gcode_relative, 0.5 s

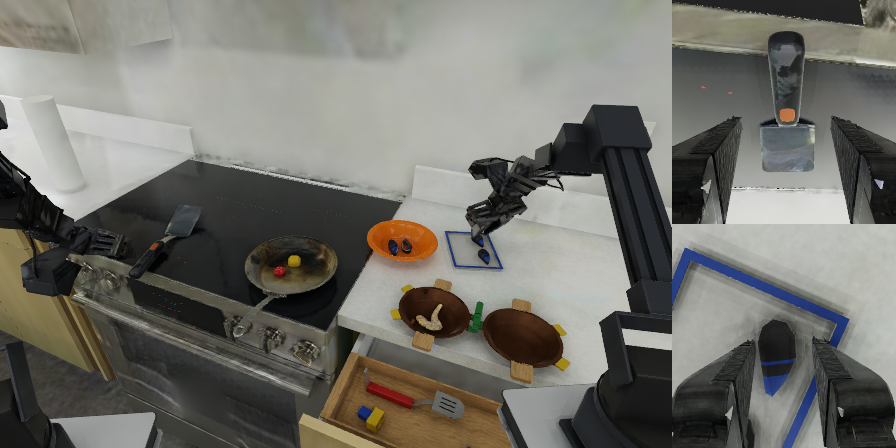R 615 -411 30, 42 11 -90, 27 -96 1, 33. L 519 421 87, 56 -16 -81, 28 96 1, 53. Camera -186 16 596, 84 -6 -54, -8 -100 0

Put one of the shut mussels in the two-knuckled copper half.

T1 G91 G1 X-0.2 Y0.5 Z-0.2 A0.0 B0.0 C0.0 S33.0
T2 G91 G1 X0.0 Y0.0 Z0.0 A0.0 B0.0 C0.0 S54.3
